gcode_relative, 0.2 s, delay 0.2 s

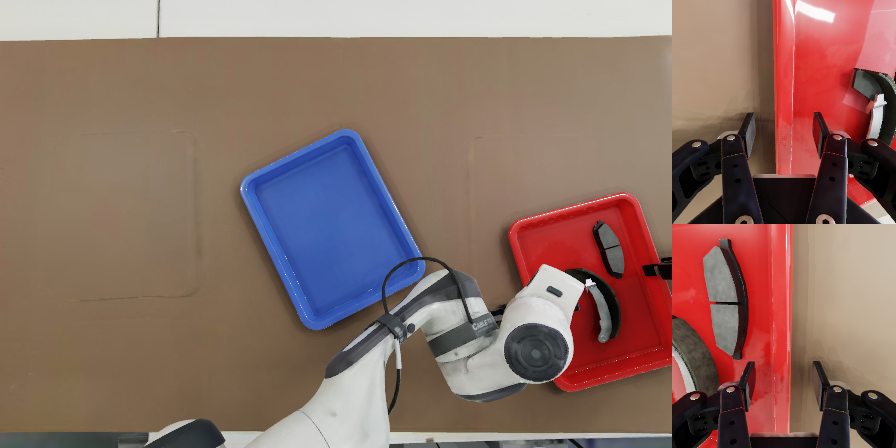R 442 -610 30, -9 33 -94, 23 -91 -35, 52. L 379 -367 29, 10 -40 -91, 23 -88 41, 53. Camera 441 -4 865, 11 1 -99, -1 -100 -1

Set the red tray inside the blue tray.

T1 G91 G1 X0.5 Y-0.1 Z0.4 A0.0 B0.0 C0.0 S52.4
T2 G91 G1 X-0.6 Y1.6 Z0.3 A0.2 B0.1 C-0.2 S52.4
